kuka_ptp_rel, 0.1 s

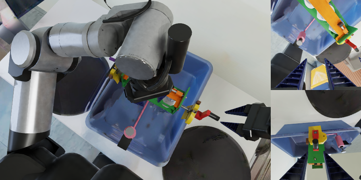R joints -87 -63 53 -59 -120 98 21, 440 -182 270, -10 50 -86, -99 -7 7, 39. L joints -111 54 -52 -88 119 109 -33, 317 56 374, -5 -14 -99, 76 -65 5, 45. Camera 190 22 935, 23 16 -96, 57 -82 0

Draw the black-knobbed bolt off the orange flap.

R: GRIP(39.7)
L: PTP_REL {A1 -3.08, A2 -0.65, A3 -3.20, A4 3.56, A5 0.73, A6 0.02, A7 3.16}
L: GRIP(53.9)
